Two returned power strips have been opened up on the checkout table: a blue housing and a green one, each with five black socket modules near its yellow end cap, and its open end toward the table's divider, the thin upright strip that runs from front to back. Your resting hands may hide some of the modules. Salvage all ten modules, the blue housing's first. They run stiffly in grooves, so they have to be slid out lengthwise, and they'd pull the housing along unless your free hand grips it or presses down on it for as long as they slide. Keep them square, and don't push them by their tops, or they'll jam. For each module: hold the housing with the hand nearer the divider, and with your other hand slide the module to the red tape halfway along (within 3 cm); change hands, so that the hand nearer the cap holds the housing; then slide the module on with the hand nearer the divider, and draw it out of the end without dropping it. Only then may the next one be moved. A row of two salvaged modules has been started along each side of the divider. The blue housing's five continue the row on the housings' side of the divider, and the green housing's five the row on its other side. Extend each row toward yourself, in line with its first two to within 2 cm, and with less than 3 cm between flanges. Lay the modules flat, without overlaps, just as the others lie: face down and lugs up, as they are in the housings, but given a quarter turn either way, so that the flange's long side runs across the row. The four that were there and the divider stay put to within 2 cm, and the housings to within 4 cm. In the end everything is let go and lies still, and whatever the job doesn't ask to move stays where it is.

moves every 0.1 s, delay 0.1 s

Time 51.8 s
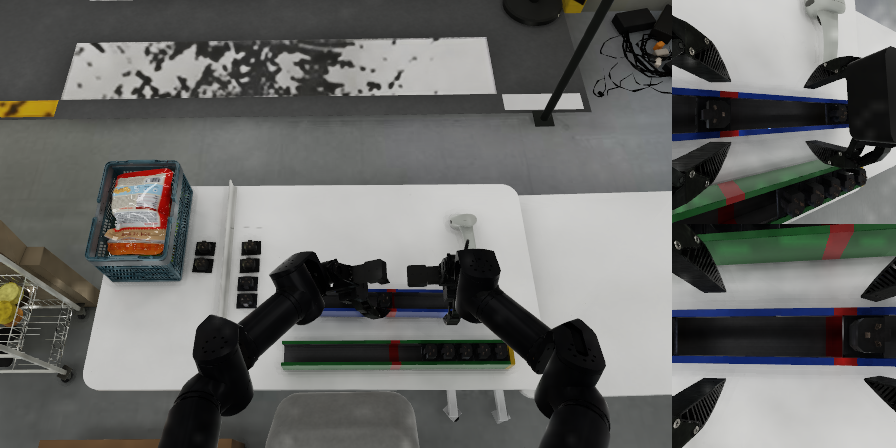C563 R564833359500600500502500600095e588724289 L525823360561579505500507400071e446727293

hold
hold
hold
hold
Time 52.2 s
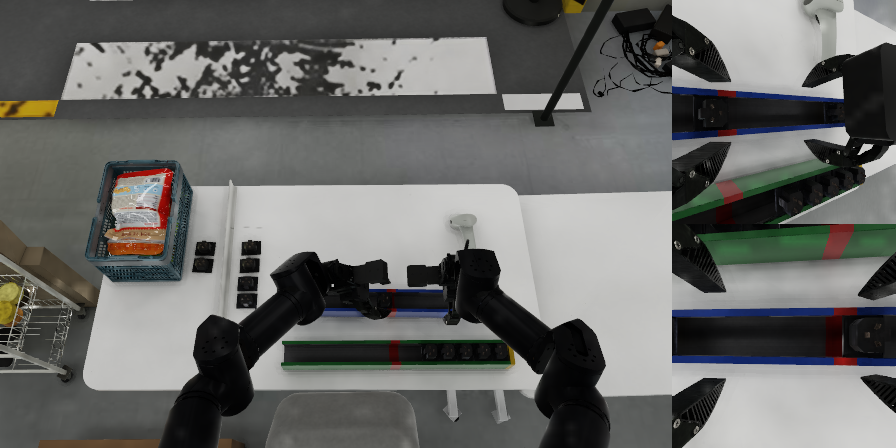C563 R564833359500600500502500600095e588724289 L526823359561579505499507400071e446728293

R500500501500500499460 L498501500500500500460
R500500501500500499460 L498501500500500500460
R500500501500500500460 L499501500500500500460
R501499501500500500460 L500500500500500500460
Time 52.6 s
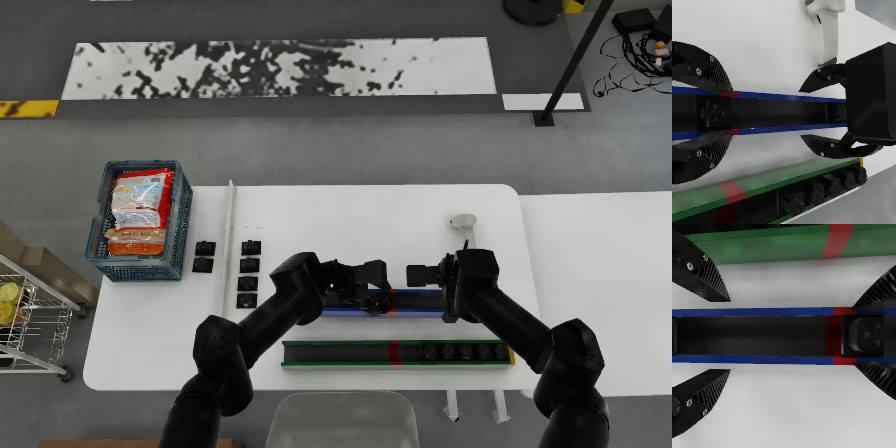C563 R563833359500600500502500600071e588724289 L525823359561579505500507400041e446728293

R501499500500500500460 L501500500500500500464
R501500500500500500460 L501499500500500500468
R500500500500500500460 L490500500498500500468
L479500500497500500468
